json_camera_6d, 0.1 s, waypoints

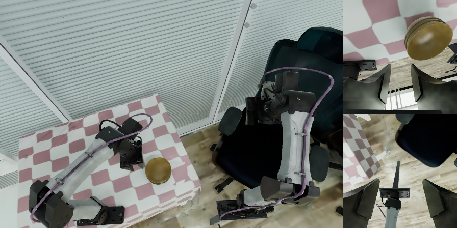R 345 29 762, -2 11 99, 100 -3 2, 87. L -148 224 820, 17 48 86, 97 -22 -7, 40. Camera 953, -1 -55 -84
{"right": {"position": [0.345, 0.029, 0.762], "rotation": [-0.027, -0.993, 0.112, 0.999, -0.025, 0.020], "gripper": 0.087}, "left": {"position": [-0.148, 0.224, 0.820], "rotation": [-0.160, -0.847, 0.508, 0.972, -0.224, -0.069], "gripper": 0.040}}

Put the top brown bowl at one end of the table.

{"right": {"position": [0.345, 0.029, 0.762], "rotation": [-0.027, -0.993, 0.112, 0.999, -0.025, 0.020], "gripper": 0.087}, "left": {"position": [-0.128, 0.231, 0.820], "rotation": [-0.209, -0.809, 0.549, 0.951, -0.298, -0.077], "gripper": 0.040}}
